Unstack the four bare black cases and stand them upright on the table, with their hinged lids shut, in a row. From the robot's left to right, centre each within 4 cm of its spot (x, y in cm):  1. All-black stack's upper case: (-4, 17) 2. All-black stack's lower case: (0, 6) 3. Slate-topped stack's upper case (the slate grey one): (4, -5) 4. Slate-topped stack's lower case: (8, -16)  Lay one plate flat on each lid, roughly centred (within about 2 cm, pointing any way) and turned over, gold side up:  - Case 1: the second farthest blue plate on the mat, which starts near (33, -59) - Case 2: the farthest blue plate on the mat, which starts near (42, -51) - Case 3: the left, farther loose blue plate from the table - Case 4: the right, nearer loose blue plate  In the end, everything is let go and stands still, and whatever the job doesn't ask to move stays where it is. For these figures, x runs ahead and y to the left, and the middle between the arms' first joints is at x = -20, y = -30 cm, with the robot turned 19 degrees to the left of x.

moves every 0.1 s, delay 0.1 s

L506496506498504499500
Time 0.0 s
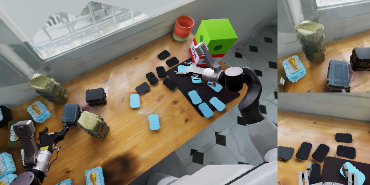C564 R552664363443557560573501568071e625650256 L411666288484558580598502519071e458653171

L511492511497508499500
L509490511497507500500
L507494509497506500500
L507495508498505500500
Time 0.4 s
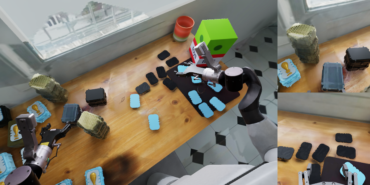C564 R552664363443557560573501568071e625650256 L415663291492562578600501509071e452651173

L505495506499504500500
L505496505499504499500
L504497505498503499500
L504497505498503500500
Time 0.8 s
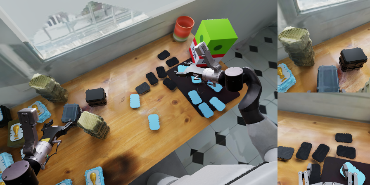C564 R552664363443557560573501568071e625650256 L417662293497563577600500504071e448649175

L504496505499503500500e487491500
L503498503e488491499
L499500501
hold
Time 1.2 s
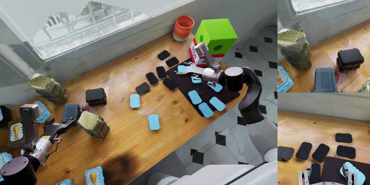C564 R552664363443557560573501568071e625650256 L419661295499564577600500501071e445647175

hold
hold
L499509510500501500500
L499519519
L499525522
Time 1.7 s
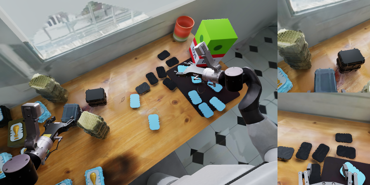C564 R552664363443557560573501568071e625650256 L418664298499564577600501501071e444647177

L500523522
L501515514
L501509510
L500508510e496499507
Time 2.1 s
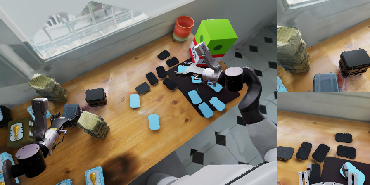C564 R552664363443557560573501568071e625650256 L418671305500564577600500500071e444648182

L500507509e496498506
L500505505
L500502503
L500501502
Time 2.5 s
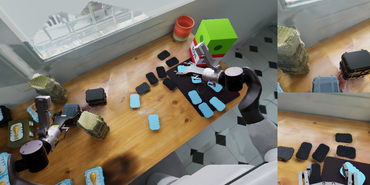C564 R552664363443557560573501568071e625650256 L418673307500564577600500500071e444648184

L501501502500500500472
L501501501500500500472
L500500501500500500481
L500500500500500500482
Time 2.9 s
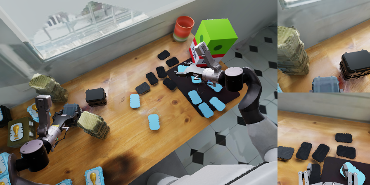C564 R552664363443557560573501568071e625650256 L418673308500564577600500500062e444648184

L500500500500500500482
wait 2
L501495500
L500489500
L500482498
L500477495
L500484497
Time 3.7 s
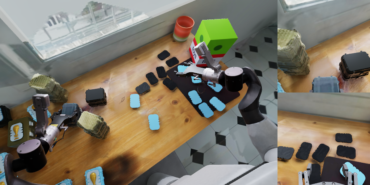C564 R552664363443557560573501568071e625650256 L418668306499565576600500501062e443647184

L500493499e495496498
L501498500e496497499
hold
hold
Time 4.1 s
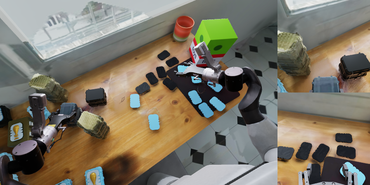C564 R552664363443557560573501568071e625650256 L418667306500564577600500501062e440645182

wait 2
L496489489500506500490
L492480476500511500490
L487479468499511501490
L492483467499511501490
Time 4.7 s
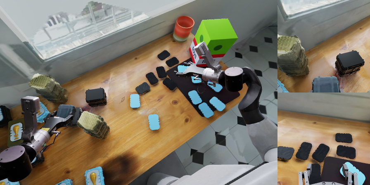C564 R552664363443557560573501568071e625650256 L417660299510564576599499488062e436639176

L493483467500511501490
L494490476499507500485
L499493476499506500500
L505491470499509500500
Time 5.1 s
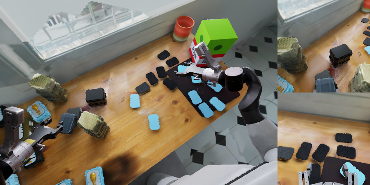C564 R552664363443557560573501568071e625650256 L416654288520564575597500475044e431630168

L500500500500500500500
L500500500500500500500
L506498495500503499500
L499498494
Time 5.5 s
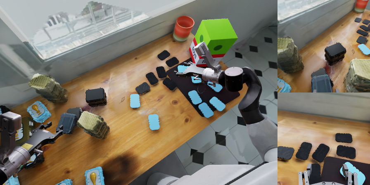C564 R552664363443557560573501568071e625650256 L417652285523564574596500471044e431627165

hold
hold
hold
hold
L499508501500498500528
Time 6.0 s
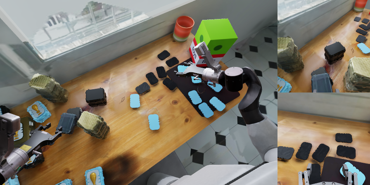C564 R552664363443557560573501568071e625650256 L417653285522564574596500471044e431627164

L498515503500495500528
L499524505500492499519
L500530507499491499500
L502531510499493499500
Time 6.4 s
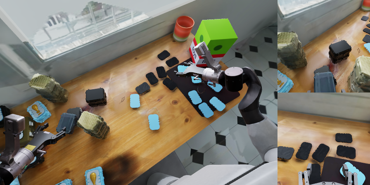C564 R552664363443557560573501568071e625650256 L415661287514564575598500481070e434632165

L504527513500496499500
L502522513
L502518512
L501513511
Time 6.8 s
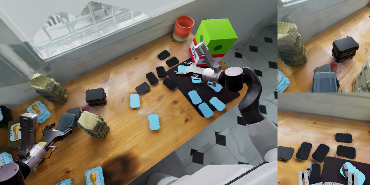C564 R552664363443557560573501568071e625650256 L417670291512564576599500484070e437637168

L501510511
L500507509
L500506507
L500504504
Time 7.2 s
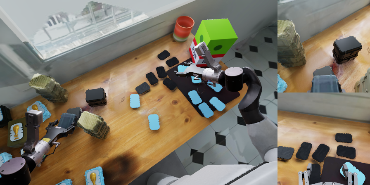C564 R552664363443557560573501568071e625650256 L417673295512564576599500484070e437639171

L500503502
L499502501500499500472
L499501501500499500472
L500501501500499500481
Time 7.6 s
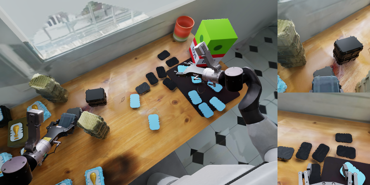C564 R552664363443557560573501568071e625650256 L417673295512564576599500485062e438639172

L500501501500499500482
L500501500500500500482
hold
hold
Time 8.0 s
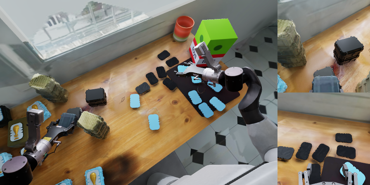C564 R552664363443557560573501568071e625650256 L417673295511564576599500485062e438639172

L500495500
L500490500
L499482498
L499478495
L499485497
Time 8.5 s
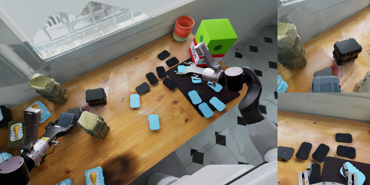C564 R552664363443557560573501568071e625650256 L417668294511564576599499485062e437638171

L500495499
hold
hold
L500494489500506500490
L499488478500512500490
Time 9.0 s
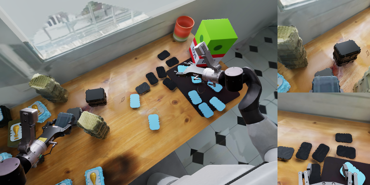C564 R552664363443557560573501568071e625650256 L417666293513564576599499483062e436636170

L496488469500513501490
L500491465499512501490
L502493466499511500490
L509494468499511500490
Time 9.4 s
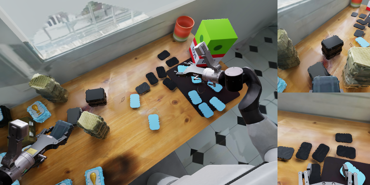C564 R552664363443557560573501568071e625650256 L419661279529564571593500462062e433627161

L515496469499510500490
L519496469500510500490
L512498479500506501490
L516500483500504500490e506490485
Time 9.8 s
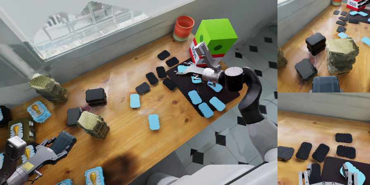C564 R552664363443557560573501568071e625650256 L424659268538564567587500451062e436622153

L525499480500506500490e509490482
L528501476499508500490
L519501484500505500490
L520502488500504500490
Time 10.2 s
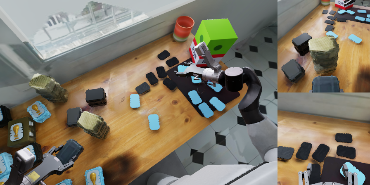C564 R552664363443557560573501568071e625650256 L433658261543564563583500444062e439620148

L528503487500505500490e509490486
L534503485500506500490e510488484
L523504488499504500490
L523505495500504500490
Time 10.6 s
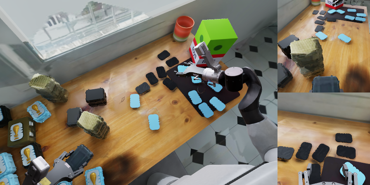C564 R552664363443557560573501568071e625650256 L445659256548564560578500438062e442618143

L530507498500505500490
L537509498500506499490e498490496
L524506499500504499490e496488497
L522510504499505500490
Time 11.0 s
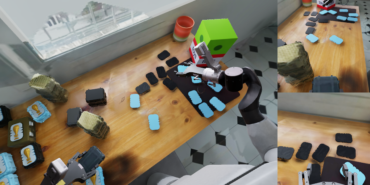C564 R552664363443557560573501568071e625650256 L456662255552564556574500432062e442616142

L526513512500505500490
L532514514500506500490
L520509509500504500490
L516514510500504500490
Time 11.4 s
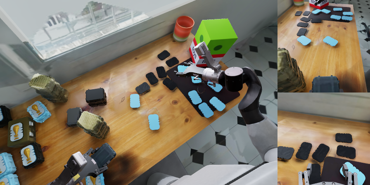C564 R552664363443557560573501568071e625650256 L465666259555564553570500428062e436613146

L516522516500504500490
L516525515500504500490
L510527511500504501490
L506529509500503500490
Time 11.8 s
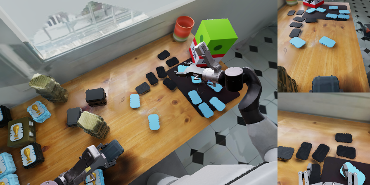C564 R552664363443557560573501568071e625650256 L472677265558565549565500424062e430613154

L503523507
L501517504
L499509502501500500514
L500503501500500500510
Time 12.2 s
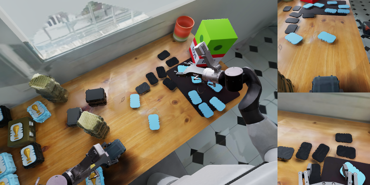C564 R552664363443557560573501568071e625650256 L473684266559564549564500423062e431619157

L500500501500500500508
hold
hold
hold
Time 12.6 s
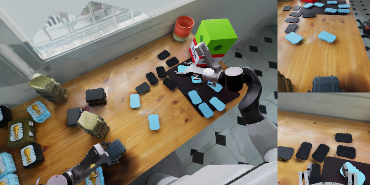C564 R552664363443557560573501568071e625650256 L473684266559564549564500423070e430619157

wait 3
L500488499499501501500
L502475497499502502500
L507460492497507503500
L512454487495510503500
L512446495496512505500
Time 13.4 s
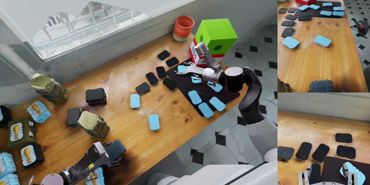C564 R552664363443557560573501568071e625650256 L476670263561568541558497418070e427614160

L511444500496513507500
L506444518499511508500
L501447533501510509500
L496454547502509509500
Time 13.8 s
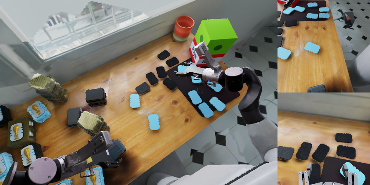C564 R552664363443557560573501568071e625650256 L478653265560576526545495411070e422613171

L491461554503508510500e480473573
L488473547502506510500
L484482541501504510500e490460544
L487487537501503508500
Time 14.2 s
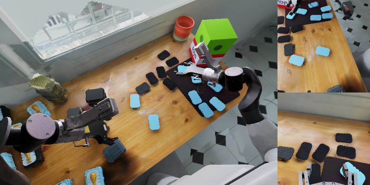C564 R552664363443557560573501568071e625650256 L475641282553582521536501407070e417609196

L491492525501502505500
L490496524500502505500e500477522
L486499529499502507500e502472527
L483499534500503508500
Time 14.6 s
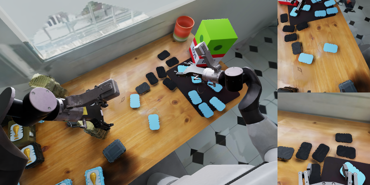C564 R552664363443557560573501568071e625650256 L470638295545587519532504405070e416598208

L489499523500502505500
L488504521499501505500
L484508526498502506500e508479524
L481510530498503507500
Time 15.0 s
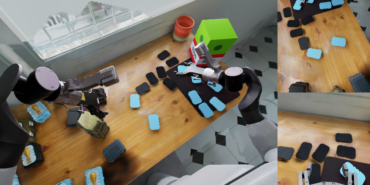C564 R552664363443557560573501568071e625650256 L464640306539591516527505404070e419591218

L486506521499501506500
L486510518498501505500
L482515521497502506500e513486523
L480518524497502507500
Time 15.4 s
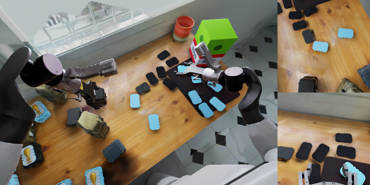C564 R552664363443557560573501568071e625650256 L459644313532594513524505403070e422586226

L486511517499501505500
L487514515498501504500
L483519516497502505500e518492523
L484520516496502506500e520492525
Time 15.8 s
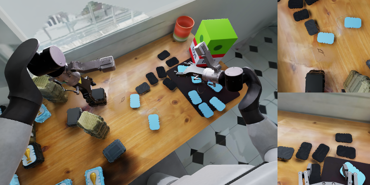C564 R552664363443557560573501568071e625650256 L452652322525596508520503402070e429583236

L484515515498501506500
L492508508
L494509504498500502500
L494511505498501503500e512496512
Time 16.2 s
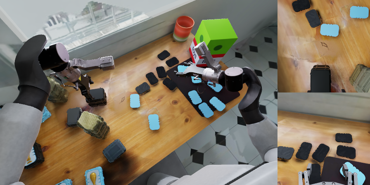C564 R552664363443557560573501568071e625650256 L447655326519598506519502402070e434582243

L495512505498501503500e513494512
L493507505499501503500
L494506504
L497506503499500501500
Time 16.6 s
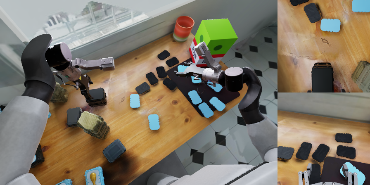C564 R552664363443557560573501568071e625650256 L445659328516599504517501401070e439581247

L497507503e509498507
L498507503499501502500e510496508
L494505503500501503500
L498502502
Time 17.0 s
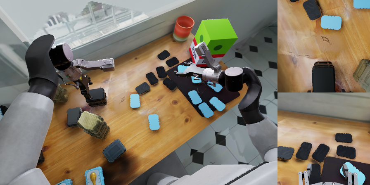C564 R552664363443557560573501568071e625650256 L444661328514599502516500401070e441581249

hold
hold
hold
L501510501
L502518502
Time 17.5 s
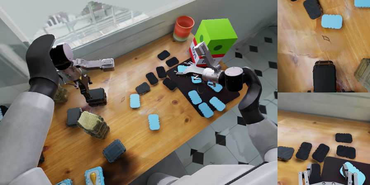C564 R552664363443557560573501568071e625650256 L444663329514599503516501401070e442582249

L503523501
L503524502
L502520501
L502516500e507504505
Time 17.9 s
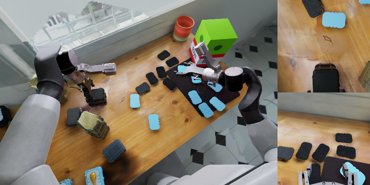C564 R552664363443557560573501568071e625650256 L445670330514599503516500401070e443585251

L501511500e506500504
L499507500
L500502501
L501502501
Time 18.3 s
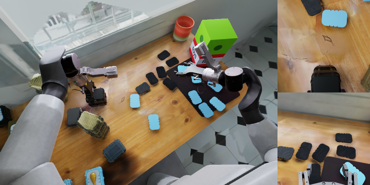C564 R552664363443557560573501568071e625650256 L445675329514599502516500401070e444587252

L500501500499500500473
L500501500499500500473
L501500500500499500481
L501501500500500500482
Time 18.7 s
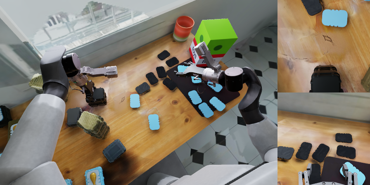C564 R552664363443557560573501568071e625650256 L445675330514599502517500401062e445587252

L501501500500500500482
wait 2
L500495499
L500490499
L499482500
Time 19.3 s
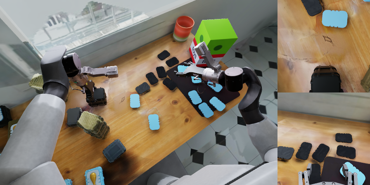C564 R552664363443557560573501568071e625650256 L445673329514599502516500401062e444586252

L498478500
L499485501
L500494501
hold
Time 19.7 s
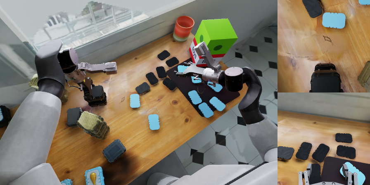C564 R552664363443557560573501568071e625650256 L445668330513599502516500401062e443583251

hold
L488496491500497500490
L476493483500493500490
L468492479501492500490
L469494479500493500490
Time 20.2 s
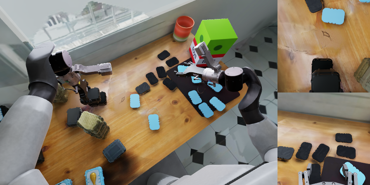C564 R552664363443557560573501568071e625650256 L439667325514599503522500403056e439581247

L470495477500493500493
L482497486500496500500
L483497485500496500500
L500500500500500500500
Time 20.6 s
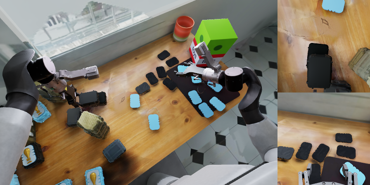C564 R552664363443557560573501568071e625650256 L429665317514599504530499405044e433578240

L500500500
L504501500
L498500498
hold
